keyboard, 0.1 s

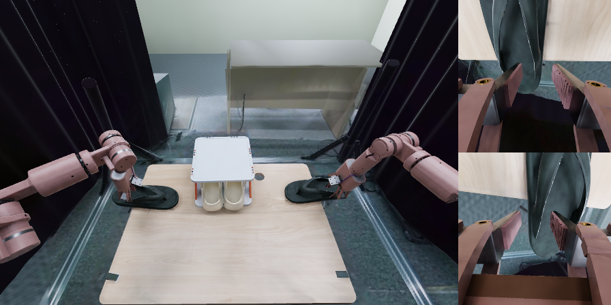R 412 715 547, -3 96 28, -12 -28 95, 40. L -382 688 513, -19 97 17, -7 16 -98, 39. Base. Camera 789, 0 68 74, 100 0 0

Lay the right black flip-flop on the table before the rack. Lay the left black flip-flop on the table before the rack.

R> d1 f3 w1 L> f6 w1 z2
